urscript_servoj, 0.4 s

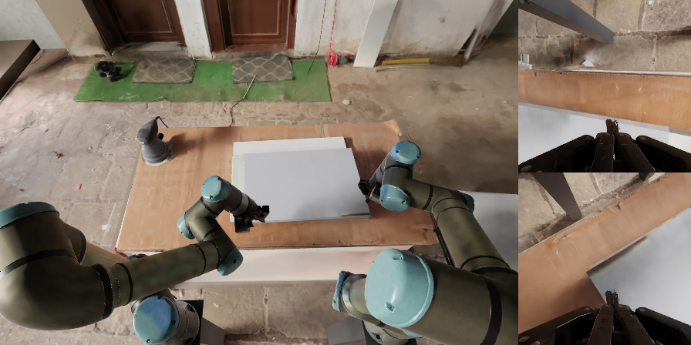R joints 68 -100 131 -124 -87 9, 401 -354 130, 6 4 -100, 51 86 7, 0. L joints 37 -96 139 -158 -100 -56, 332 53 131, 10 -42 -90, 0 91 -42, 0. Camera -90 46 1075, 55 1 -83, -2 -100 -3
servoj([1.1868, -1.7424, 2.2866, -2.1638, -1.5218, 0.1635]) # right
rq_move(255) # right
servoj([0.6424, -1.6716, 2.4300, -2.7519, -1.7470, -0.9723]) # left
rq_move(255) # left

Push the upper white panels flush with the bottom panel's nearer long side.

servoj([1.1807, -1.8769, 2.4313, -2.2083, -1.5351, -0.2213]) # right
